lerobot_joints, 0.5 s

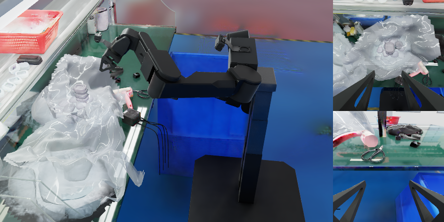R joints 15 5 -3 -123 -5 0 41, 368 -227 4, 92 0 -39, 1 -100 1, 99. L joints 109 -34 -88 93 89 59 -71, 571 187 359, 64 0 -77, 2 -100 2, 61. Camera 103 1563 1107, 12 -82 -56, -99 -15 0
{"right_j1.pos": 14.6, "right_j2.pos": 5.1, "right_j3.pos": -2.5, "right_j4.pos": -122.7, "right_j5.pos": -4.8, "right_j6.pos": -0.4, "right_j7.pos": 40.9, "right_grip.pos": 99, "left_j1.pos": 108.9, "left_j2.pos": -34.2, "left_j3.pos": -88.3, "left_j4.pos": 92.6, "left_j5.pos": 88.7, "left_j6.pos": 59.1, "left_j7.pos": -71.2, "left_grip.pos": 61}

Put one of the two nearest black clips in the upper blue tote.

{"right_j1.pos": 14.6, "right_j2.pos": 5.1, "right_j3.pos": -2.5, "right_j4.pos": -122.7, "right_j5.pos": -4.8, "right_j6.pos": -0.4, "right_j7.pos": 40.9, "right_grip.pos": 100, "left_j1.pos": 109.2, "left_j2.pos": -34.7, "left_j3.pos": -88.6, "left_j4.pos": 93.0, "left_j5.pos": 88.4, "left_j6.pos": 59.2, "left_j7.pos": -71.0, "left_grip.pos": 62}
